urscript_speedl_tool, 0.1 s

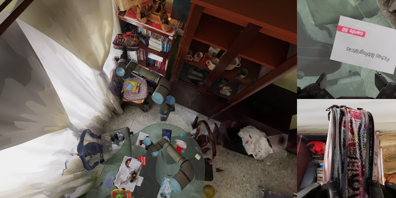R -223 1396 1029, 10 11 99, 1 -99 10, 46. L -17 1962 145, -3 100 2, 6 -2 100, 88. Camera 2058, 0 94 33, 100 0 0

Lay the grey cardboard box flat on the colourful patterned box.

speedl(in_tool([0.000, 0.000, 0.000, 0.00, 0.00, 0.00]), a=5) # right
rq_move(234) # right
speedl(in_tool([-0.030, 0.050, 0.059, 0.04, -0.08, 0.47]), a=5) # left
rq_move(0) # left
